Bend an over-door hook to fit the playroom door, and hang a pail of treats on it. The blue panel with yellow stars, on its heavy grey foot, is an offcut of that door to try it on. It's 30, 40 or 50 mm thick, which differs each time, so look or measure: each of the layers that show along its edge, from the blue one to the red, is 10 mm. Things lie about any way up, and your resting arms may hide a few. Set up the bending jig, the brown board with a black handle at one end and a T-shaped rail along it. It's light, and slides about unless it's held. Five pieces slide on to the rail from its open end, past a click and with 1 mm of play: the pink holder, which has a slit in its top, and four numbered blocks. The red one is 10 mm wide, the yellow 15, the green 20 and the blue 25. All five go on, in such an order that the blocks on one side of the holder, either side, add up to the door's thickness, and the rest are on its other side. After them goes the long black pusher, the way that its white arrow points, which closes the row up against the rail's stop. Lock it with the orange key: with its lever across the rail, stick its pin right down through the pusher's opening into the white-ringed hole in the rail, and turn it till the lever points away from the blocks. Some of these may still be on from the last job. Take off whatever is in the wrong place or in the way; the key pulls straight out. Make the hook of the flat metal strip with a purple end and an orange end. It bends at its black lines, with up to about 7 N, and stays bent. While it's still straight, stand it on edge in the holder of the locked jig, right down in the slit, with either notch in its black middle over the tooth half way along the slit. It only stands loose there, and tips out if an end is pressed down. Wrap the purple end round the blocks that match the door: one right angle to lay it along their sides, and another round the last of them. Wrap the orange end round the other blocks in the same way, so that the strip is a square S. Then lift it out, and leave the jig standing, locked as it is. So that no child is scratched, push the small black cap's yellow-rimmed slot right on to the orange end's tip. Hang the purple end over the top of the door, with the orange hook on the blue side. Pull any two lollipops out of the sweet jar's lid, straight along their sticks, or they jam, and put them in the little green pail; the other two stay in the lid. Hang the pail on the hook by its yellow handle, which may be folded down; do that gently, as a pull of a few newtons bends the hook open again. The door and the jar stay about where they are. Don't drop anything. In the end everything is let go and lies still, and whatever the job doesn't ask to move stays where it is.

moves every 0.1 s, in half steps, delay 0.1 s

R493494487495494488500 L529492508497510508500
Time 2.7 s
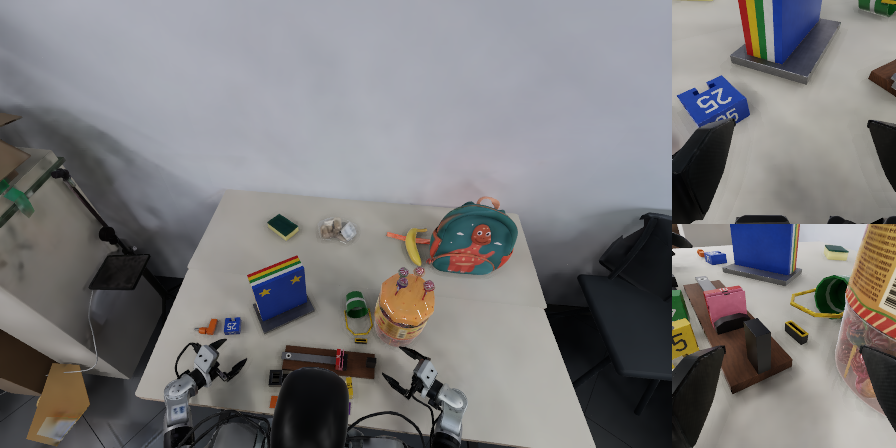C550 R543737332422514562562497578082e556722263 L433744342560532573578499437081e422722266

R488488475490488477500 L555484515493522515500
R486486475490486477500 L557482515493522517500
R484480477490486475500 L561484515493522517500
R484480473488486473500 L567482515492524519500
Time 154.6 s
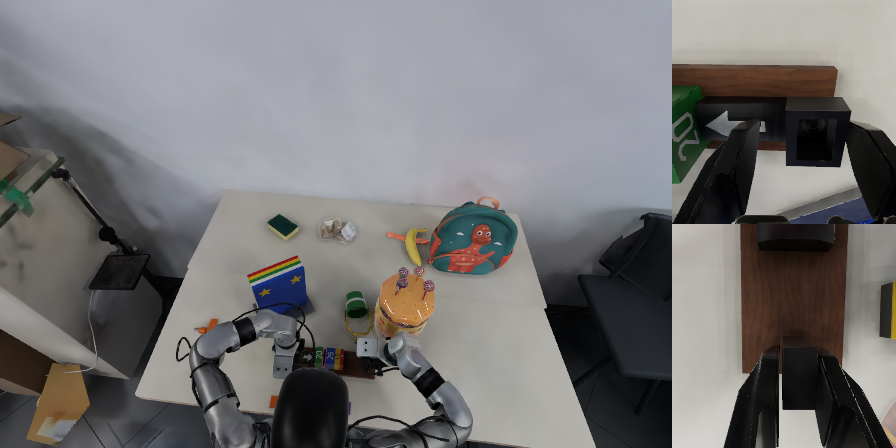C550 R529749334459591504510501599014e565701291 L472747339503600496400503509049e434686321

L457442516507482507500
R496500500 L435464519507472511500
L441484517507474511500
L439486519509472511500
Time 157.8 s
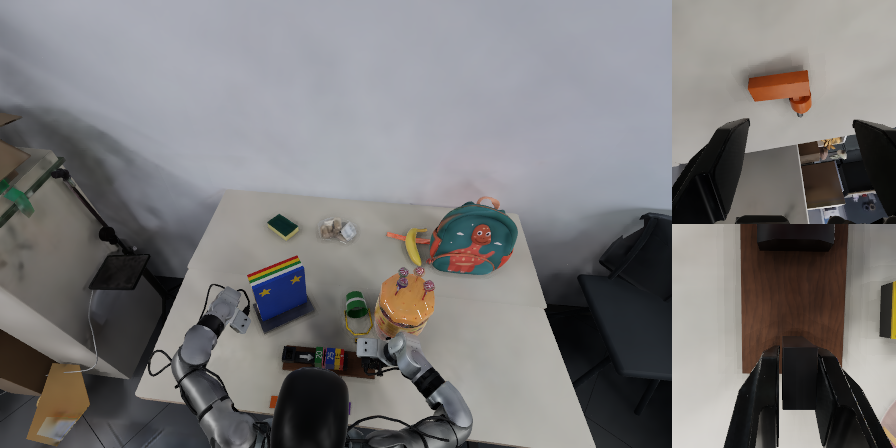C550 R529749334459591504510501599014e565701291 L411742359453588500476488404064e427685316

L468506501503480512500e517506515
L468504501503478512500
L464502501503476514500
L466498501505482512500
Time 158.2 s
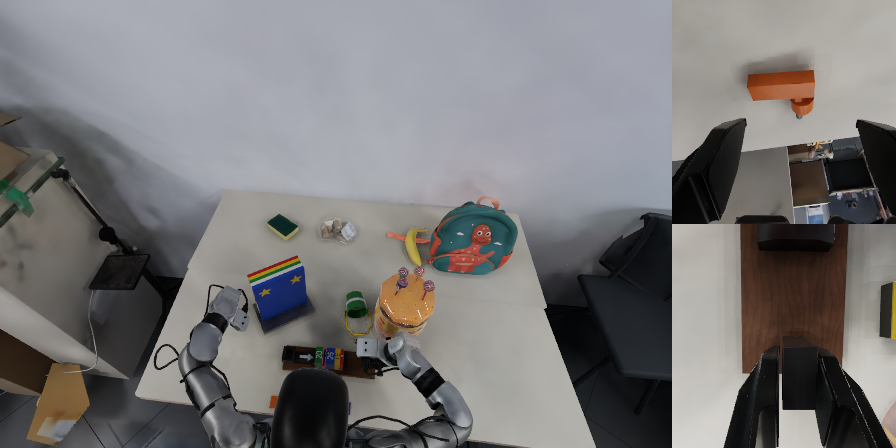C550 R529749334459591504510501599014e565701291 L409744360451587497485489402067e430686318

L470496496503488510500
L473494492501492508500
L477494494499494508500
L477494494499494508500
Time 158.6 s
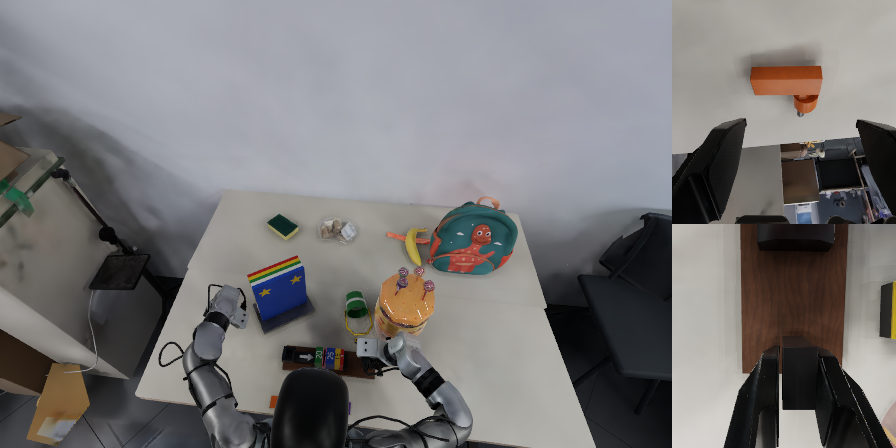C550 R529749334459591504510501599014e565701291 L408744361450586497490490401067e431687319

L477494494499494508500
L486496495499498506500
L490496497
L494498499
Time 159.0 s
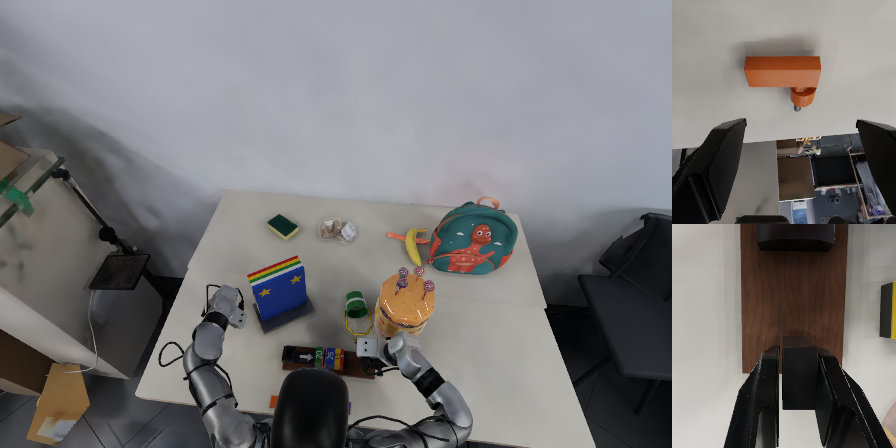C550 R529749334459591504510501599014e565701291 L406744360448585496492490401067e431688319

L496498498
hold
hold
hold
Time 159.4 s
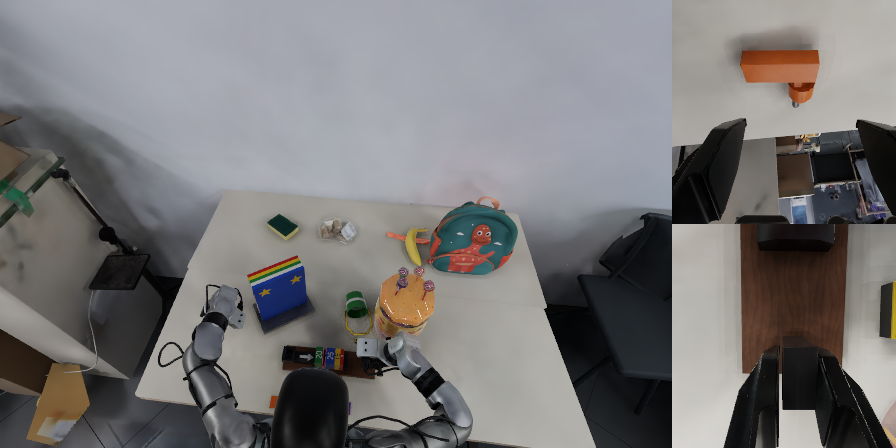C550 R529749334459591504510501599014e565701291 L405743360447585495492489401067e431688319

hold
L504514504
L509528507502500498500
L509532509
L507520507
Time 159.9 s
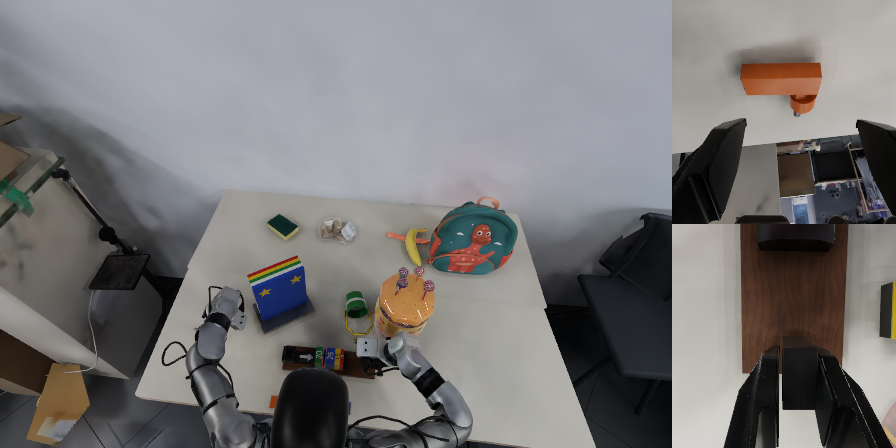C550 R529749334459591504510501599014e565701291 L406747360446584495491489401067e433690320

L509516507
L506516505
L508518505
L507516507
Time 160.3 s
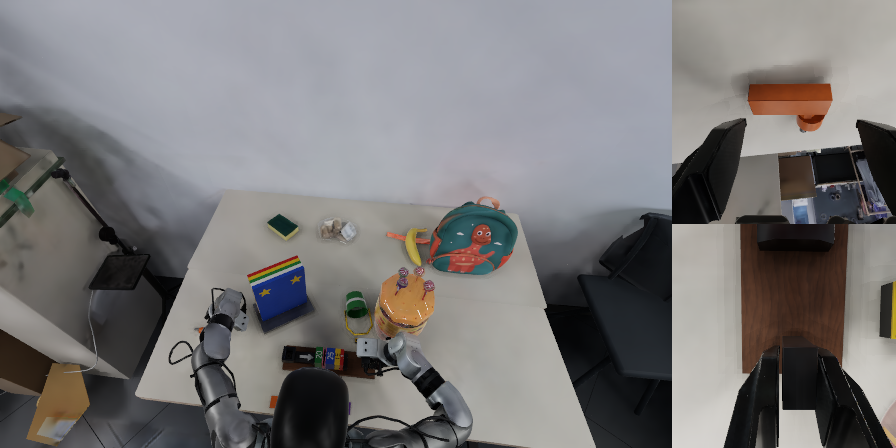C550 R529749334459591504510501599014e565701291 L406749361446584495491489401067e435693321

L507516507504498496500
L506516505
L504512504
L504508504
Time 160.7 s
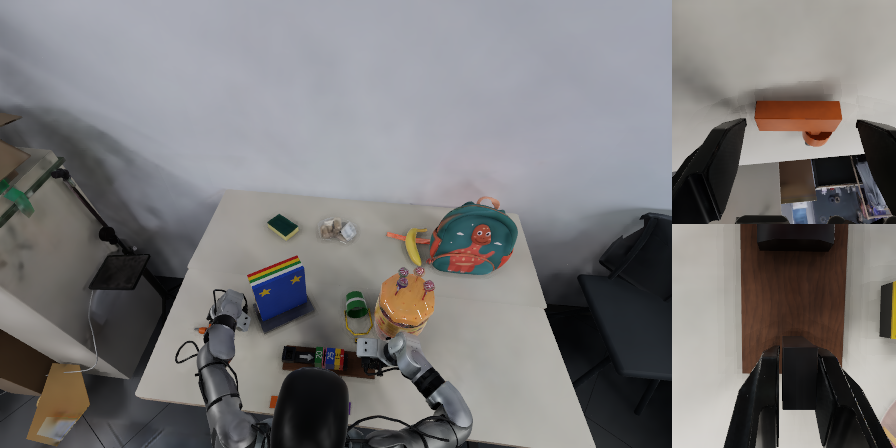C550 R529749334459591504510501599014e565701291 L407752362447585496492490401067e437695321

L502502504
hold
hold
L504502502500500498460
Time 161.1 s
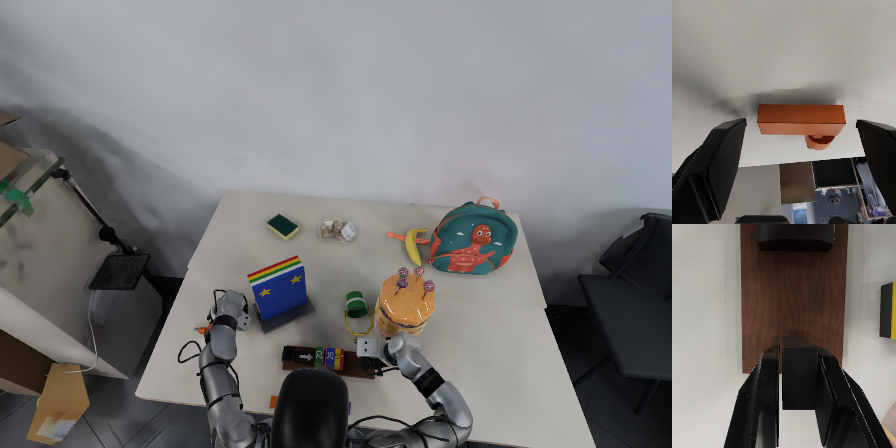C550 R529749334459591504510501599014e565701291 L407752362447585496492490401067e437696321

L504502500500500500460
L502500500500500500460
L500500500500500500460
L500500500500500500460
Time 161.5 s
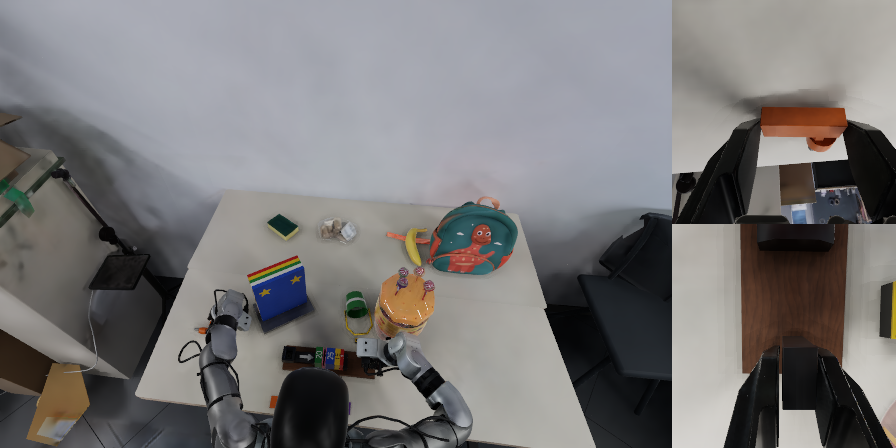C550 R529749334459591504510501599014e565701291 L408753362448585496492491401047e437696322

L500500500500500500460
hold
hold
hold
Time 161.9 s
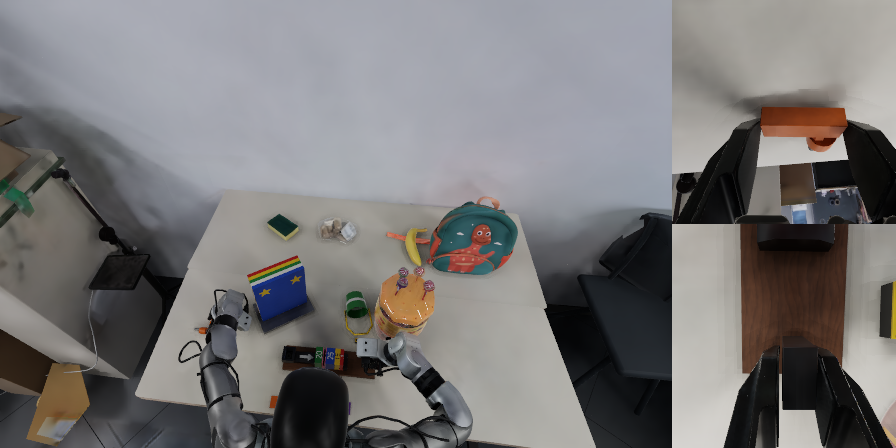C550 R529749334459591504510501599014e565701291 L408753362448585496492491401047e436695321

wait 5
L493478483
L483454467
L502440452499500488490
L532444449498504476490
L556454449497504464490
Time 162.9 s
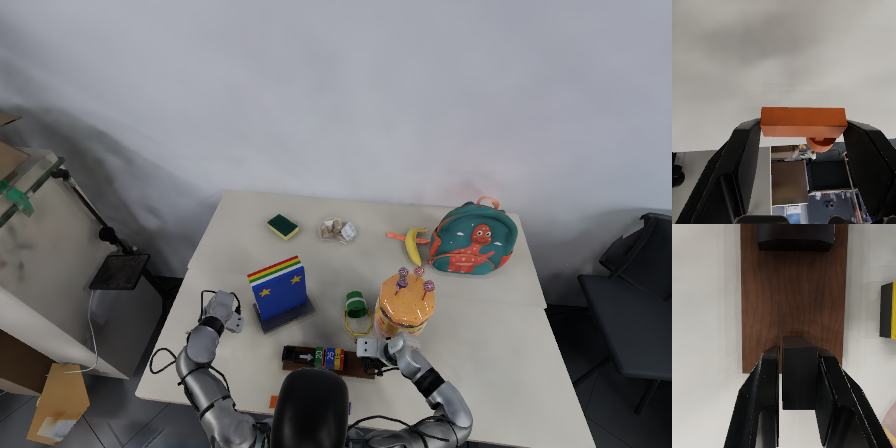C550 R529749334459591504510501599014e565701291 L405743354452588495494491401047e426685315

L574462454496502456490
L562476475499504466490
L560474477501502466490
L566470474501502460490
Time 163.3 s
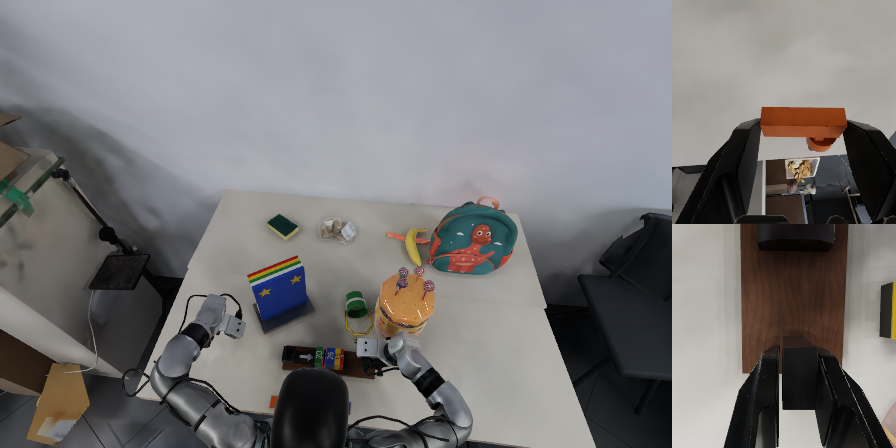C550 R529749334459591504510501599014e565701291 L413739347470595493493490401047e420679308

L578464471500500452490
L582466475500502450490
L585468481502502450490
L583468485502502448490
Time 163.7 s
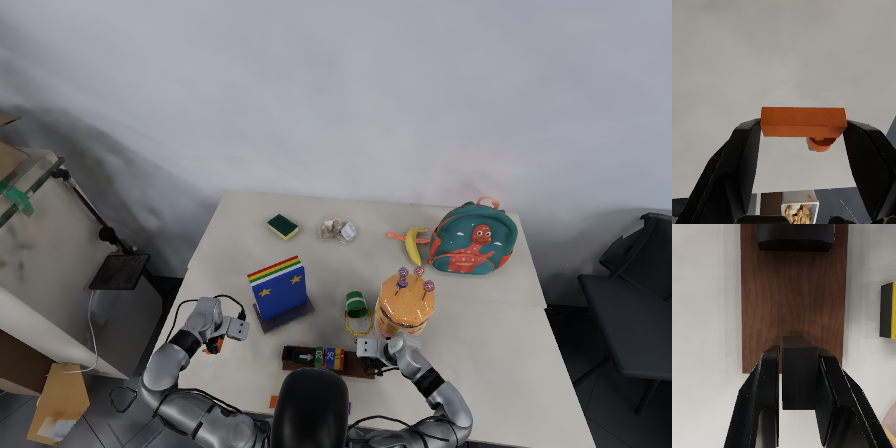C550 R529749334459591504510501599014e565701291 L423735341495599491493491401047e416677302

L583470489502502448490
L584472493502502448490
L584474495502502450490
L584476497502502450490
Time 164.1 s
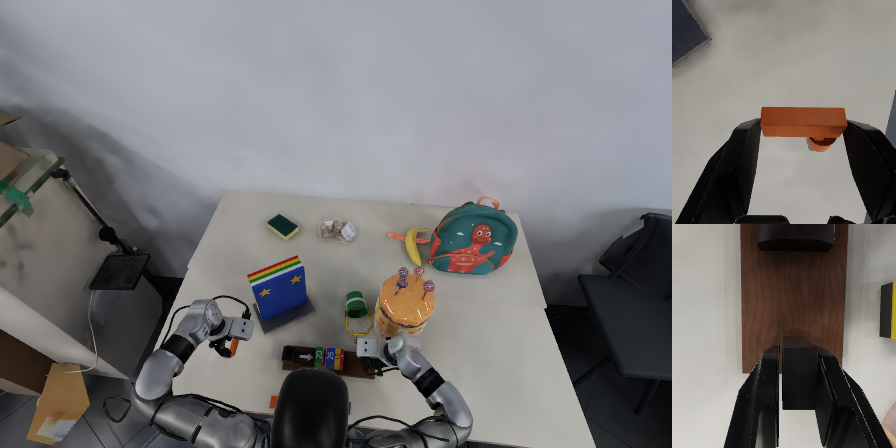C550 R529749334459591504510501599014e565701291 L435731338523597490492492401047e415676299

L584478501502500448490
L585480505502500448490
L585482511504500448490
L586482519504500448490
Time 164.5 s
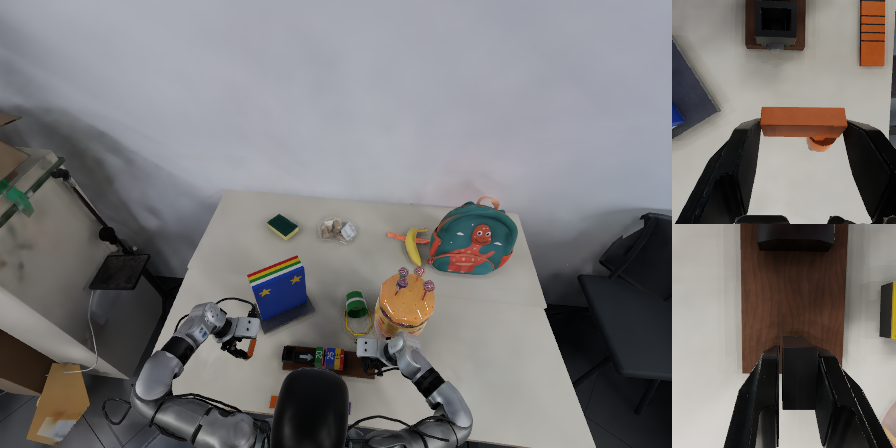C550 R529749334459591504510501599014e565701291 L448730337549586489491493401047e415677299

L586482521504498448490
L584482523504498448490
L560482519505498463490
L552486518505498467490
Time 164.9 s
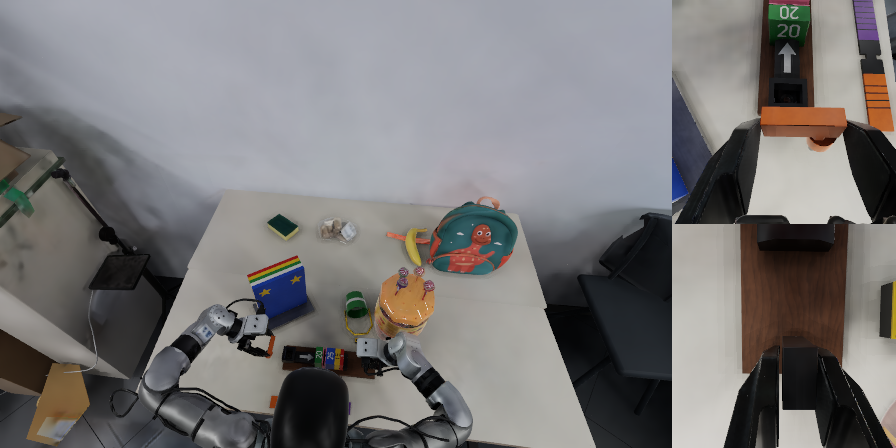C550 R529749334459591504510501599014e565701291 L462730339573568489491494401047e416681303

L547490516504498472490
L549494514504500470490
L535488515504500478490
L521494512505498486490
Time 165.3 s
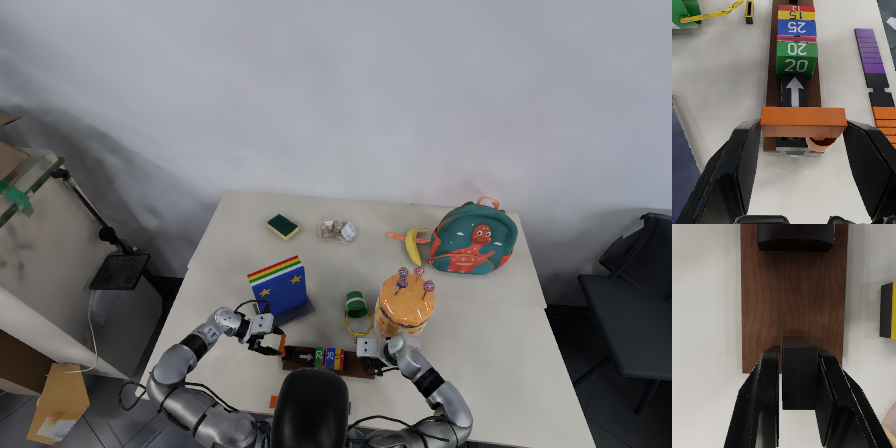C550 R529749334459591504510501599014e565701291 L468731341581558489491495401047e417684306

L513500509505498492490
L511504507505500492490
L509506507503502494490
L508506505504502496490
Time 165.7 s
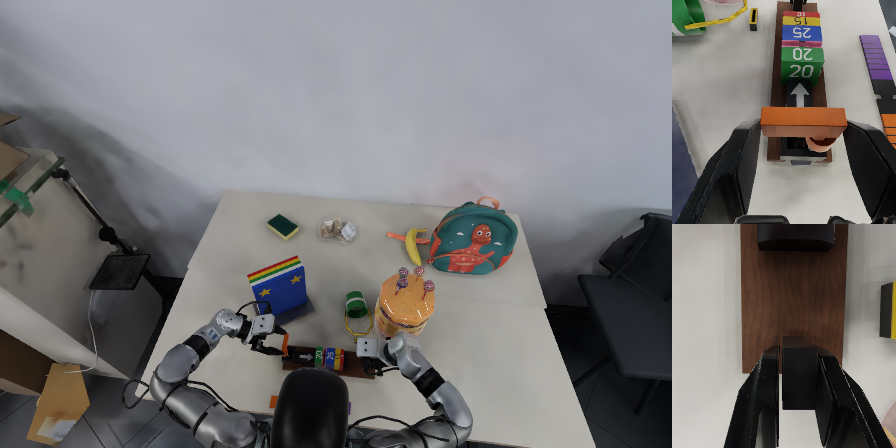C550 R529749334459591504510501599014e565701291 L469733341582556490491496400047e418686307

L506508505
L504508504
L504502504
L504496504
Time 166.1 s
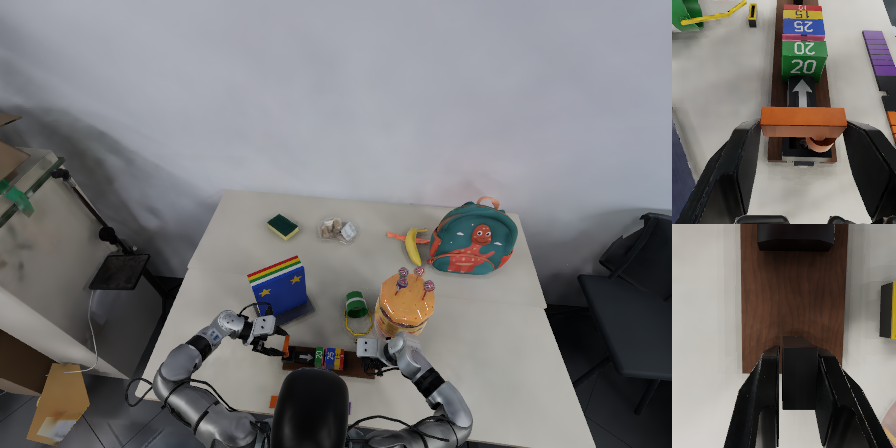C550 R529749334459591504510501599014e565701291 L470735341582556490491496401047e419688308

L504494504
L504494504
L504494504
L504494504
L504494504
L504494504
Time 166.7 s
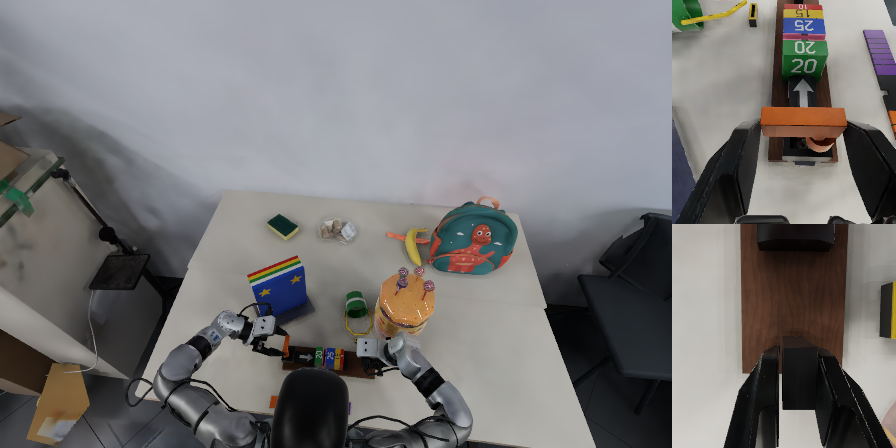C550 R529749334459591504510501599014e565701291 L470736342583555490491496400047e419688308

L504496502
hold
hold
hold
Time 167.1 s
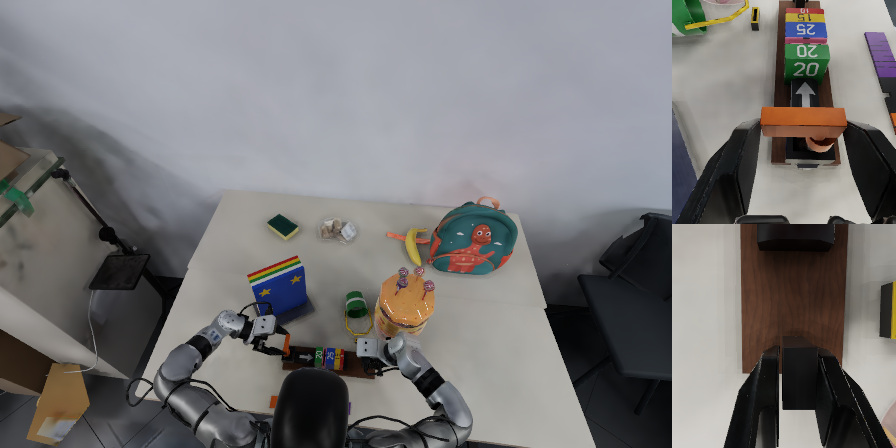C550 R529749334459591504510501599014e565701291 L470735342583555491491497400047e419688308

L502504500500500496490
L504510502498500494490
L504510504497500492490
L502502506
hold
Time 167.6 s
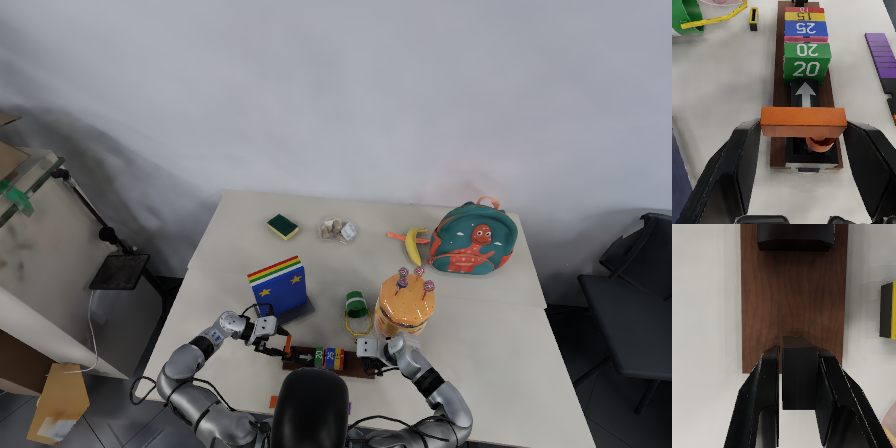C550 R529749334459591504510501599014e565701291 L471737342584553490490496401047e419690309

hold
hold
hold
hold
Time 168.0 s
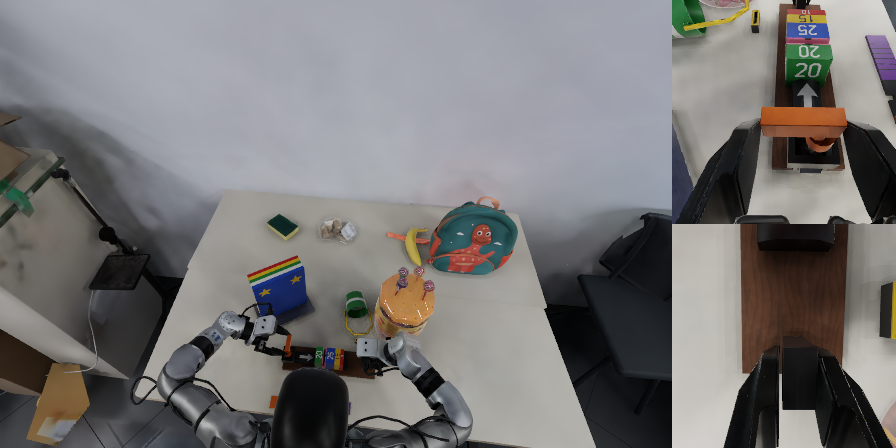C550 R529749334459591504510501599014e565701291 L471737342585552490491496400047e420690309

hold
hold
L498500498500502502490
hold
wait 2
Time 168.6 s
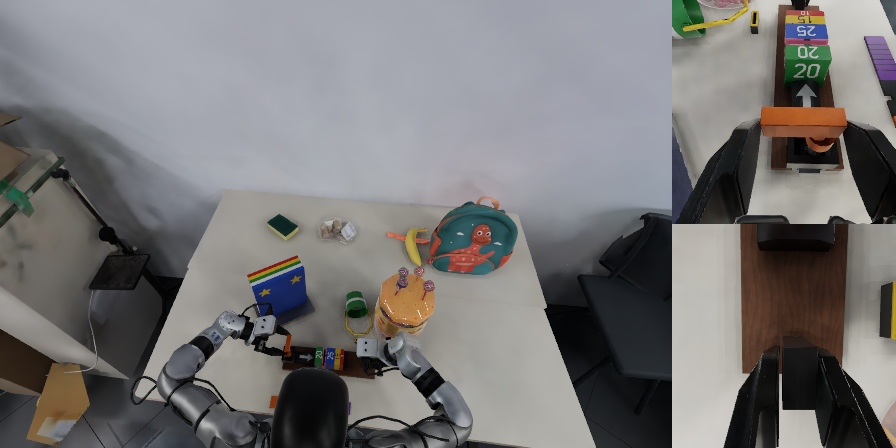C550 R529749334459591504510501599014e565701291 L471736342585552490490496401047e420690309

hold
hold
hold
hold
hold
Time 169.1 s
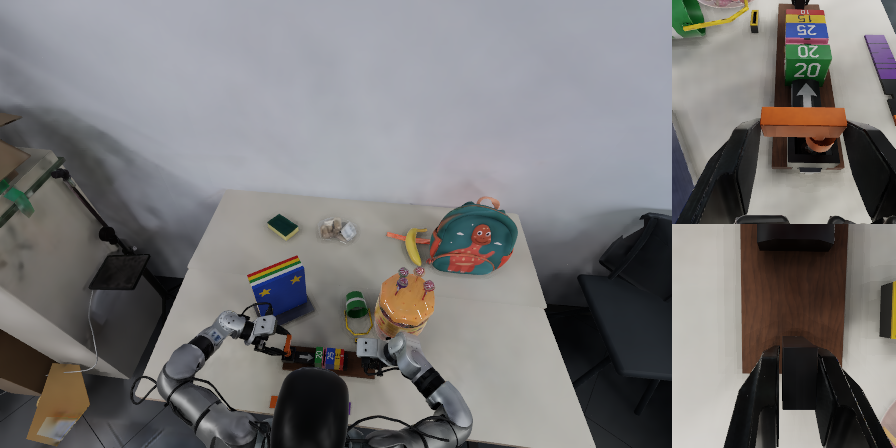C550 R529749334459591504510501599014e565701291 L471737342585552490490497401047e420690309

hold
L500504498
L500506500
L500510500
L500512500
L502516498
L502518498
L502520498
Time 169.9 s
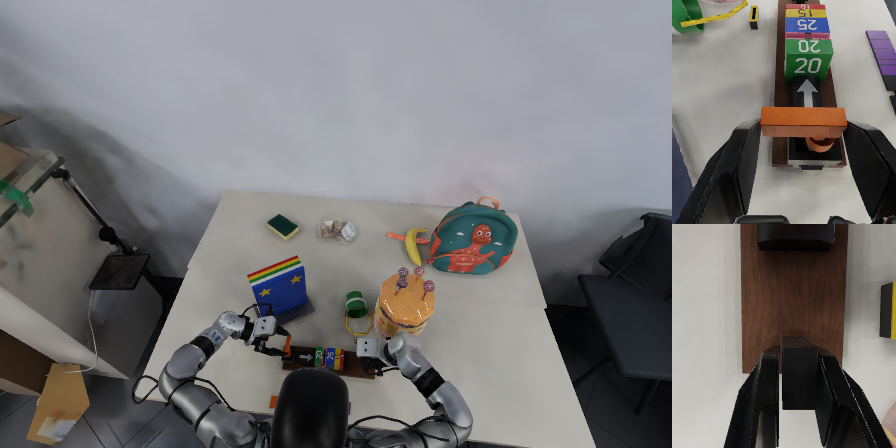C550 R529749334459591504510501599014e565701291 L471738342584552490490497401047e420691309

L500520498
L500520498
L500520500
L500522500
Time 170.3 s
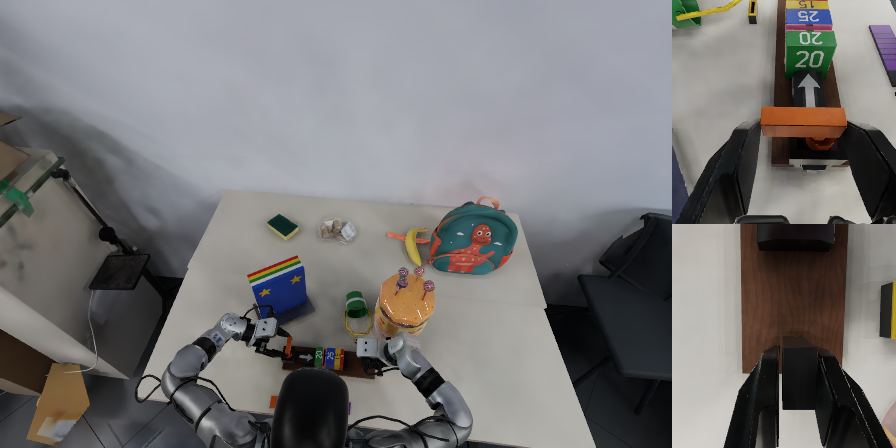C550 R529749334459591504510501599014e565701291 L471741342584552489490497401047e421693310

L500518498
L500512498
L500510498
L500510498
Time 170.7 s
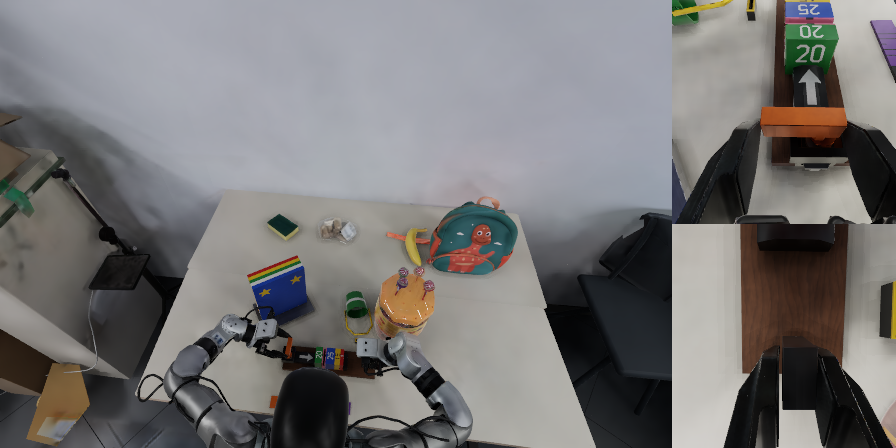C550 R529749334459591504510501599014e565701291 L471742342585552489489497401047e421694310

L500510498
L500510498
L500510498
L500508498
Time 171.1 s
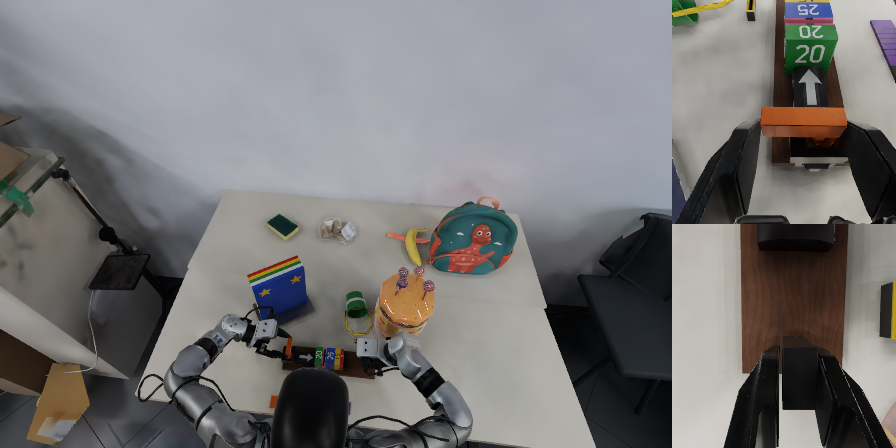C550 R529749334459591504510501599014e565701291 L471742342585552489489498401047e421694310

L500510498
L500504498496500502504
L500496500
L498498498496484502500
L496498498498468500500
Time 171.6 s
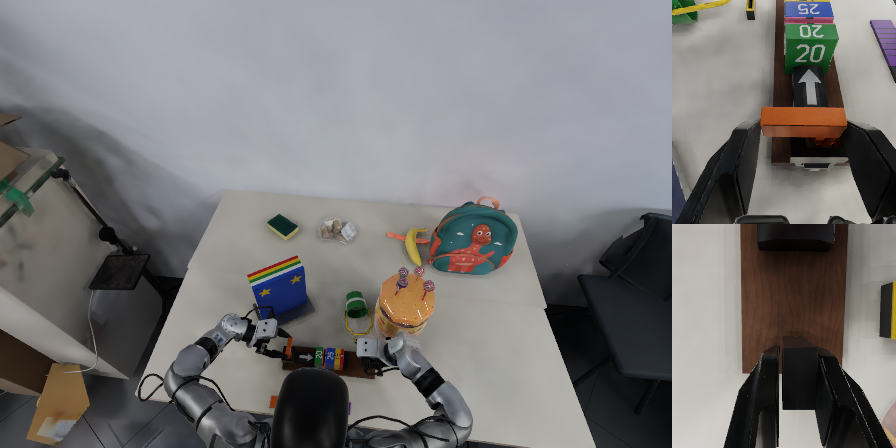C550 R529749334459591504510501599014e565701291 L471742342584553489490497401047e421694310

L496498498500458500500
L496500498498456500500
L496502498498456498500
L496502496498456498500
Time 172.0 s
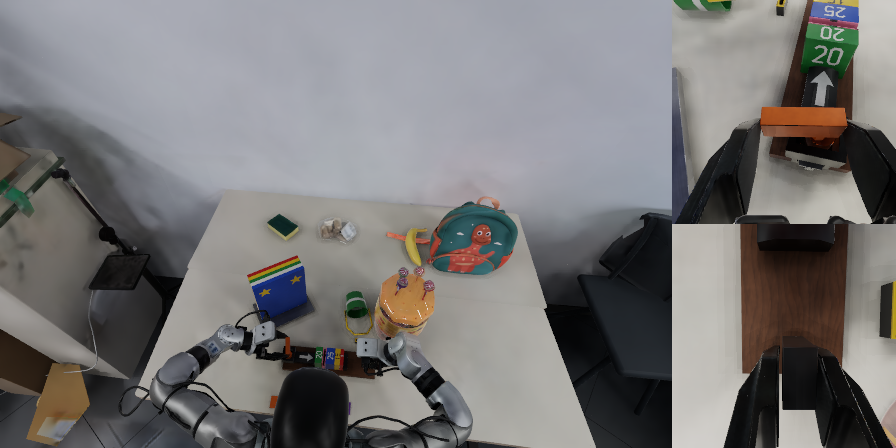C550 R529749334459591504510501599014e565701291 L470742342584553509513497401047e416690305

L496502496498454498500
L494502497498454500500
L494502497498454498500
L494502497498454498490
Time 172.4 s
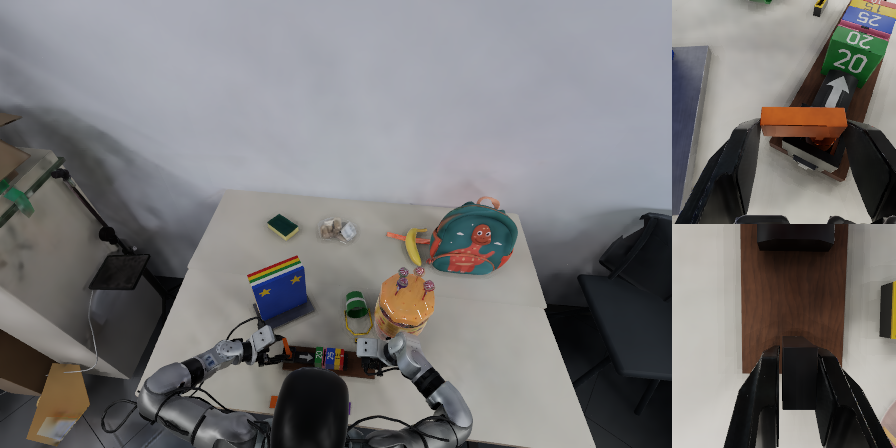C550 R529749334459591504510501599014e565701291 L469742342578553534542497409047e413687299

L496502496498454498504
L496502496498452500500
L496502494498454500500
L496500494498454498490
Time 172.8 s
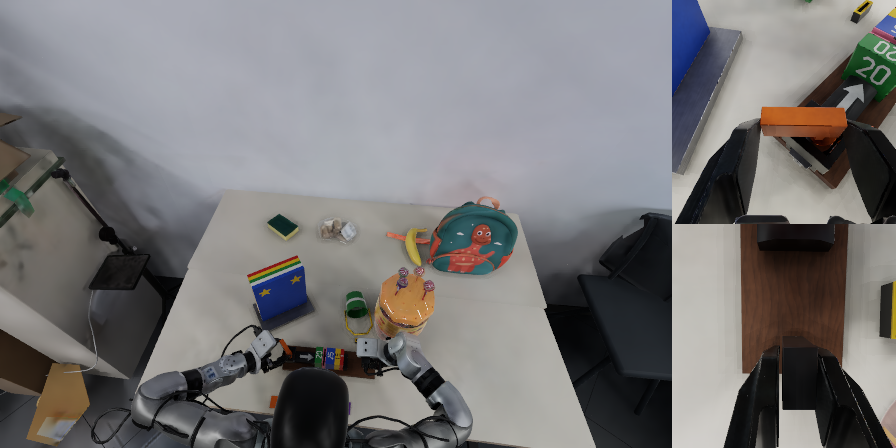C550 R529749334459591504510501599014e565701291 L469742342568553551562497422047e412686296

L496500494498454498490
L495500492498452498504
L497500492498454498500
L497500492498454498500
